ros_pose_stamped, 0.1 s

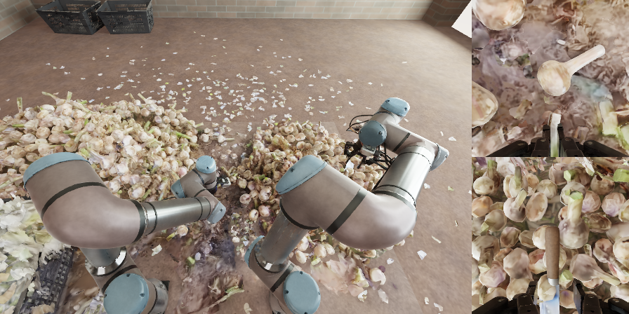R 479 -595 237, -1 0 -100, 57 82 0, 45. L 417 51 12, 0 0 -100, 98 -20 0, 9. Camera -67 -54 964, 63 -2 -78, -2 -100 1
right_pose: {position: {x: 0.4791, y: -0.5952, z: 0.2372}, orientation: {x: -0.301, y: -0.954, z: -0.001, w: 0.004}}
right_gripper: {position: 0.0447}
left_pose: {position: {x: 0.4171, y: 0.0508, z: 0.0123}, orientation: {x: -0.774, y: -0.634, z: -0.001, w: 0.001}}
left_gripper: {position: 0.0095}

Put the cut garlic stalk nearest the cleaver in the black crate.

right_pose: {position: {x: 0.4791, y: -0.5951, z: 0.2370}, orientation: {x: -0.301, y: -0.954, z: -0.001, w: 0.004}}
right_gripper: {position: 0.0445}
left_pose: {position: {x: 0.4173, y: 0.0507, z: 0.0189}, orientation: {x: -0.773, y: -0.634, z: -0.002, w: 0.001}}
left_gripper: {position: 0.0003}
